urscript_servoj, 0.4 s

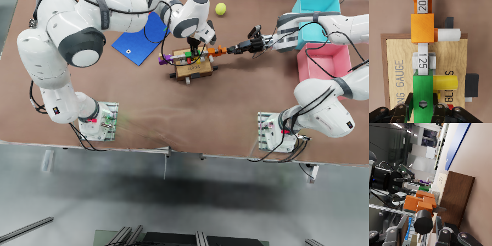R joints -54 62 54 -130 42 126 -69, 397 -221 108, -26 97 -2, 23 4 -97, 42. L joints -63 24 7 -106 -5 129 22, 347 -6 132, 0 1 -100, -97 -24 0, 28. Camera -246 9 1035, 22 1 -98, 6 -100 0
servoj([-0.9376, 1.0756, 0.9488, -2.2722, 0.7260, 2.1927, -1.2065]) # right
rq_move(130) # right
servoj([-1.0917, 0.4271, 0.1193, -1.8416, -0.0934, 2.2433, 0.3882]) # left
rq_move(170) # left

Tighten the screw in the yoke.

servoj([-1.0754, 1.2962, 1.0287, -2.2890, 0.4648, 2.3078, -2.0720]) # right
rq_move(131) # right
rq_move(255) # left
